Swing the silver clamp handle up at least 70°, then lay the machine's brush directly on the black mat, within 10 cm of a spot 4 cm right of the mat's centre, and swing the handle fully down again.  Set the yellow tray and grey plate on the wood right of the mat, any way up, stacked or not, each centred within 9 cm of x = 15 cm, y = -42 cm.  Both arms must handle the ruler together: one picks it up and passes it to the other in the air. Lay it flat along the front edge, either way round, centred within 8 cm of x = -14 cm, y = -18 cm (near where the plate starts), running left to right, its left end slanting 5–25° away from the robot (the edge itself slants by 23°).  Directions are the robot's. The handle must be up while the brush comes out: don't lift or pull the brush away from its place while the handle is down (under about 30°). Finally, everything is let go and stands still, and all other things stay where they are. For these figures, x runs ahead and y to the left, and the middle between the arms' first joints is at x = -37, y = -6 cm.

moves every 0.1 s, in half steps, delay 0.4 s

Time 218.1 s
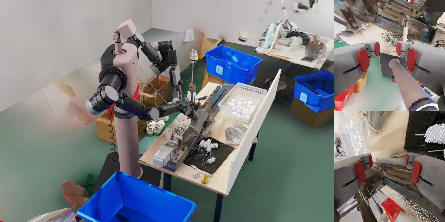C535 R574823667543573554454568444104e479733583 L521785693513598484475488404050e498732743

L500500500500500500506
hold
L500500500500500500505
hold
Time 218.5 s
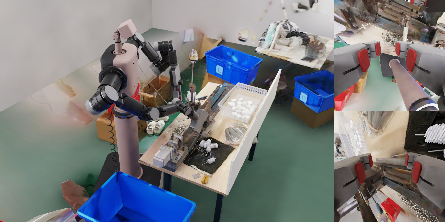C535 R574823667543573554454568444104e479733583 L521785693513598484475488404055e498732743

hold
hold
hold
L500500500500500500505
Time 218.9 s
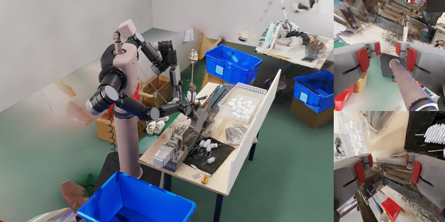C535 R574823667543573554454568444104e479733583 L521785693513598484475488404053e498732743

hold
hold
hold
hold
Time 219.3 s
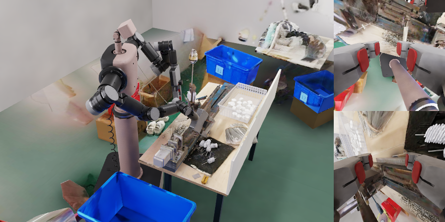C535 R574823667543573554454568444104e479733583 L521785693513598484475488404050e498732743

L500500500500500500507
hold
hold
hold
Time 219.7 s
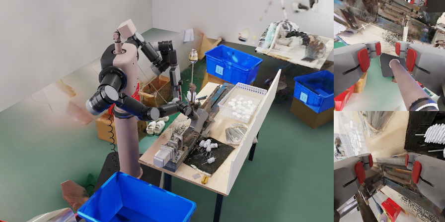C535 R574823667543573554454568444104e479733583 L521785693513598484475488404055e498732743

hold
L500500500500500500505
hold
L500500500500500500506
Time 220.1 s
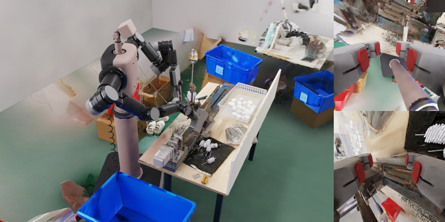C535 R574823667543573554454568444104e479733583 L521785693513598484475488404051e498732743

hold
hold
hold
hold
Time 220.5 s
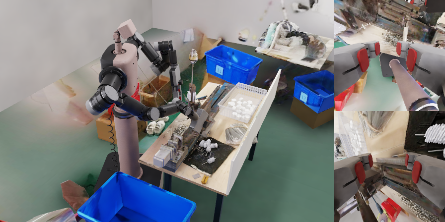C535 R574823667543573554454568444104e479733583 L521785693513598484475488404051e498732743

L500500500500500500507
hold
hold
hold
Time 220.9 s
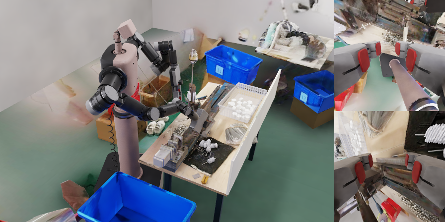C535 R574823667543573554454568444104e479733583 L521785693513598484475488404055e498732743

hold
L500500500500500500506
hold
L500500500500500500505
